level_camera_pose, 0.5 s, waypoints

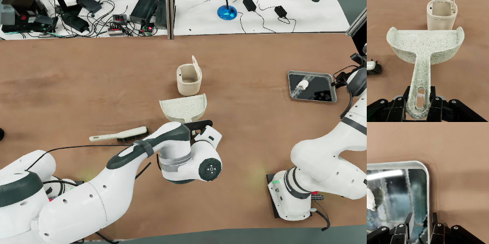R 891 1095 761, -43 90 4, 90 44 -9, 33. L 45 903 369, -10 77 63, 98 -2 18, 28. Camera 1133, 1 90 43, 100 -1 0
R723774440457590504590544491033 L511726342490577563598498518028

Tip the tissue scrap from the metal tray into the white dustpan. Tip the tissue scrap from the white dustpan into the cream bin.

R720780441458590505590543491034 L511726342490577563598498518000
